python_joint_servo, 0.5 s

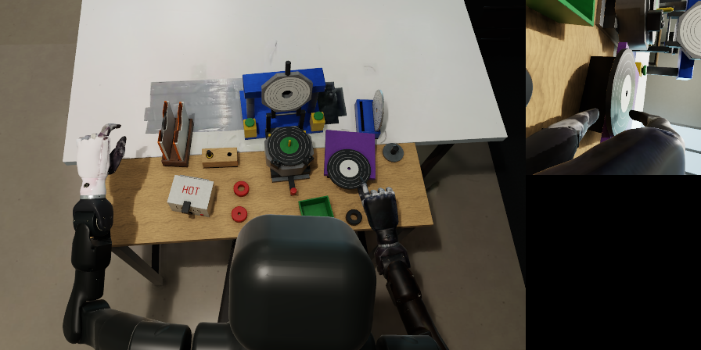R joints -5 -25 19 2 -71 6 -34, 451 -209 66, 84 42 -35, 31 16 94, 32, tips -19 82 182, -20 131 191, -27 87 128, -44 92 126, -64 97 121. L joints -12 43 10 -12 28 7 0, 481 395 239, 83 -36 -43, 53 25 81, 24, tips -2 103 163, -4 152 168, 13 111 115, 30 104 112, 46 110 111. Camera -16 42 1180, 40 1 -92, 5 -100 1
right.servo_j([-0.096, -0.444, 0.337, 0.043, -1.247, 0.108, -0.589])
right.gripper.move(0.032)
right.move_thumb(-0.019, 0.082, 0.182)
right.move_index(-0.020, 0.131, 0.191)
right.move_middle(-0.027, 0.087, 0.128)
right.move_ring(-0.044, 0.092, 0.126)
right.move_little(-0.064, 0.097, 0.121)
left.servo_j([-0.208, 0.745, 0.180, -0.202, 0.493, 0.129, -0.001])
left.gripper.move(0.024)
left.move_thumb(-0.002, 0.103, 0.163)
left.move_index(-0.004, 0.152, 0.168)
left.move_middle(0.013, 0.111, 0.115)
left.move_ring(0.030, 0.104, 0.112)
left.move_little(0.046, 0.110, 0.111)

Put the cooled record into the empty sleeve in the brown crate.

right.servo_j([-0.127, -0.424, 0.337, 0.085, -1.261, 0.085, -0.594])
right.gripper.move(0.030)
right.move_thumb(-0.019, 0.083, 0.182)
left.gripper.move(0.030)
left.move_thumb(-0.002, 0.104, 0.163)
left.move_index(-0.004, 0.151, 0.168)
